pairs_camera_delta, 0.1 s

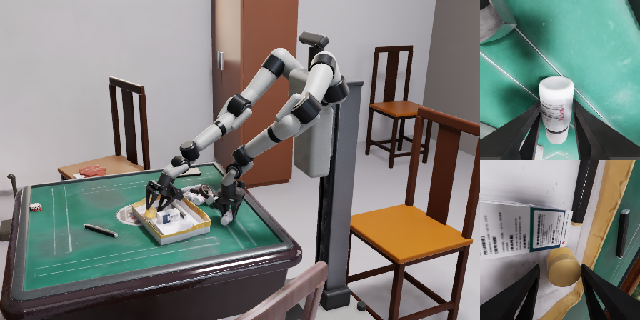R -319 179 1842, -41 91 -2, -65 -31 -69, 51. L -39 204 1825, 1 93 36, 92 13 -36, 37. Camera 840, 0 -94 -34

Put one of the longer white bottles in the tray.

R: position x=+2 y=+0 z=-2 rotation rx=+0.1 ry=+0.0 rz=-0.3 grip=+2 | L: position x=-2 y=+1 z=+1 rotation rx=+0.0 ry=-0.5 rz=-0.2 grip=-19
